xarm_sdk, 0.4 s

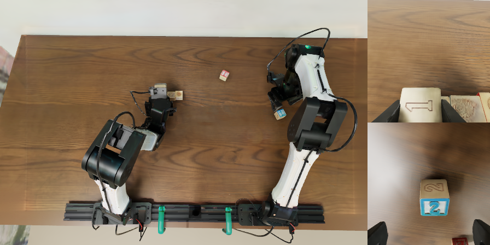R 391 -336 71, -26 -9 -96, 35 -94 0, 70. L 439 135 54, 89 4 -45, 3 -100 -2, 30. Camera 27 37 896, 33 1 -94, 1 -100 0
right.set_servo_cartesian([391.2, -335.9, 71.2, -179.7, 15.9, 20.8])
right.set_gripper_position(647)
left.set_servo_cartesian([439.0, 134.8, 54.3, -178.0, -63.5, 0.1])
left.set_gripper_position(281)

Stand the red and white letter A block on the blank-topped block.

right.set_servo_cartesian([391.5, -335.9, 71.4, -179.8, 15.8, 20.8])
right.set_gripper_position(651)
left.set_servo_cartesian([445.0, 131.1, 58.1, -179.0, -63.9, 0.2])
left.set_gripper_position(0)
